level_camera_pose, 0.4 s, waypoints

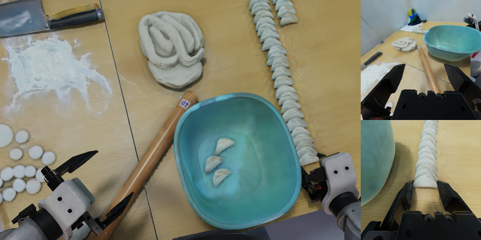R 248 714 99, -26 62 74, 95 1 32, 45. L -109 583 59, 64 44 63, 66 11 -74, 82. Camera 723, 0 97 25, 100 0 0
R562678275474562574595501532045 L473646265564544563566511426082

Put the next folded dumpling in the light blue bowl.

R562673274474562574594500533043
